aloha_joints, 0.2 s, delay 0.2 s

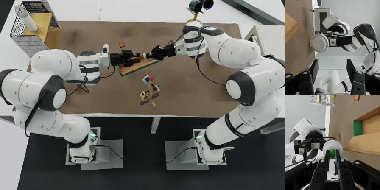R joints 22 2 -2 -131 88 113 -45, 439 -8 207, -10 96 -28, 9 -27 -96, 14. L joints -11 -8 -10 -149 -108 102 53, 408 50 229, 8 -100 0, 0 0 100, 56. Camera -203 21 1079, 40 0 -92, 1 -100 0
[-0.186, -0.136, -0.177, -2.594, -1.885, 1.782, 0.923, 0.64, 0.382, 0.029, -0.026, -2.295, 1.534, 1.965, -0.783, 0.16]

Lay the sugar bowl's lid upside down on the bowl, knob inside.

[-0.186, -0.136, -0.177, -2.594, -1.885, 1.782, 0.923, 0.64, 0.368, 0.026, -0.036, -2.365, 1.679, 1.838, -0.853, 0.00]
